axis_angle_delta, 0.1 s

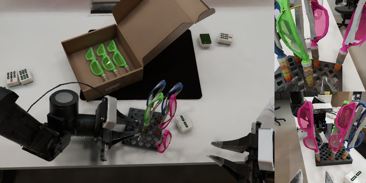R 217 -170 105, 32 94 -10, 95 -32 2, 28. L 299 7 37, 1 -98 -19, -100 -1 2, 27. Camera 72 3 603, 51 -1 -86, -1 -100 0

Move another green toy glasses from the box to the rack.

right position: 0.0 0.0 0.0; rotation: -0.05 0.52 -0.85 0.1
left position: 0.2 1.7 1.4; rotation: 0.46 0.46 0.76 9.7; gripper: 2.8
